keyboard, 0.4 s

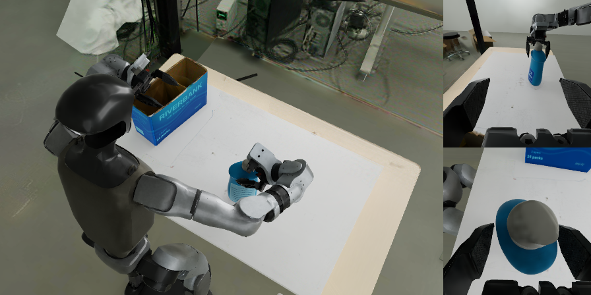R 66 934 568, -70 59 41, 50 -1 86, 69. L -147 826 752, 89 17 -43, -43 0 -90, 82. Camera 1083, 0 82 57, 100 0 0

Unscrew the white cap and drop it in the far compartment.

R> d2 r1 x50
